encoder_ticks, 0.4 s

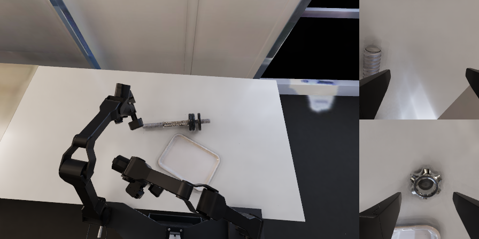R joints 70 138 116 -70 0 -77, 157 127 55, 0 -3 -100, 54 84 -2, 60. L joints -7 115 87 -35 7 -122, 479 225 93, 43 -17 -89, 84 42 33, 86. Camera 58 -8 914, 43 2 -90, 7 -100 1
2848,3614,3373,1246,2054,1174,60,1968,3353,3035,1652,2124,664,86

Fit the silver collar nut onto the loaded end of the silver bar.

2848,3617,3359,1264,2054,1174,62,1968,3353,3035,1652,2124,664,86
